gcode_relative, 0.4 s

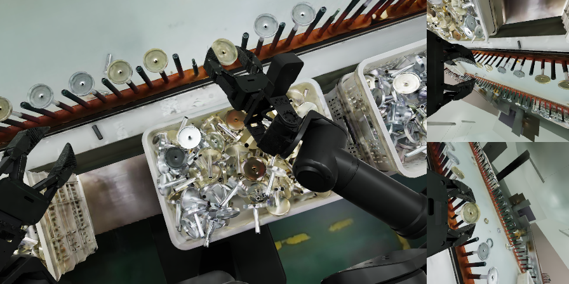R 466 -222 259, 93 12 -34, -3 -92 -40, 64. L 356 145 345, 74 -37 -56, 66 21 73, 46. Camera 200 -118 827, 11 -3 -99, -31 -95 -1

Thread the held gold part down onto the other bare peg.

T1 G91 G1 X14.7 Y-28.9 Z-6.7 A-10.7 B-4.1 C-0.8 S49.6
T2 G91 G1 X0.0 Y0.2 Z-0.4 A0.0 B0.0 C0.0 S46.3
